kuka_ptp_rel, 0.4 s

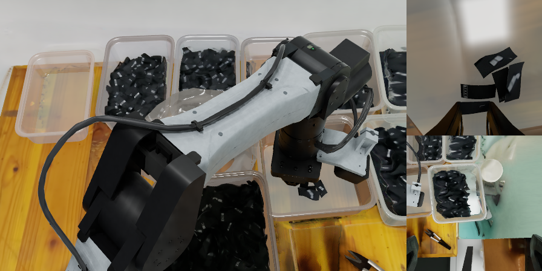R joints -12 77 98 -84 -7 -12, 276 -303 299, 46 3 -89, 3 -100 -1, 98. L joints -43 144 128 -74 0 56, 353 -66 17, 0 0 -100, -99 15 0, 24. Camera -3 -1 703, 52 10 -85, 6 -100 -8

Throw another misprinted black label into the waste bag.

L: PTP_REL {A1 0.47, A2 -10.97, A3 -4.55, A4 1.34, A5 0.10, A6 -1.98}
L: GRIP(18.2)
